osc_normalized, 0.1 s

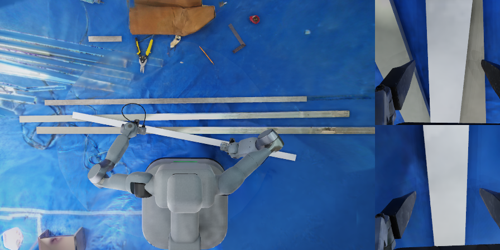R 128 -323 34, 0 0 -100, 98 -19 0, 75. L 262 343 44, 0 1 -100, -98 19 0, 75. Camera 387 -6 2408, -5 -1 -100, -1 -100 1

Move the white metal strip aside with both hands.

[-0.001, -0.001, -0.014, 0.000, 0.000, 0.000, -0.49, -0.001, 0.001, -0.009, 0.000, 0.000, 0.000, -0.50]
